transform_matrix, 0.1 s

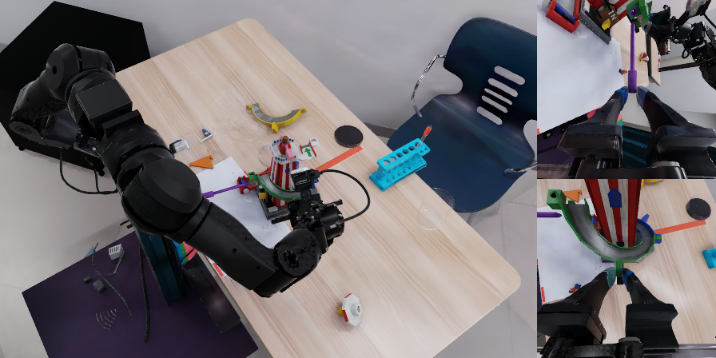R 312 -105 103, 18 68 -71, 96 -26 -1, 9. L 131 40 116, 51 -78 -36, -12 -48 87, 13. Camera -98 -572 1094, 33 47 -82, 83 -56 1
right matrix: 0.194 0.964 0.180 0.312 0.688 -0.264 0.676 -0.105 0.699 -0.007 -0.715 0.103; gripper: 0.009
left matrix: 0.849 -0.123 0.515 0.131 0.404 -0.479 -0.779 0.040 0.342 0.869 -0.357 0.116; gripper: 0.013

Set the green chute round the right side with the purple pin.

right matrix: 0.194 0.964 0.180 0.312 0.686 -0.265 0.677 -0.105 0.701 -0.008 -0.713 0.103; gripper: 0.000
left matrix: 0.849 -0.120 0.514 0.134 0.408 -0.467 -0.784 0.039 0.334 0.876 -0.347 0.117; gripper: 0.000
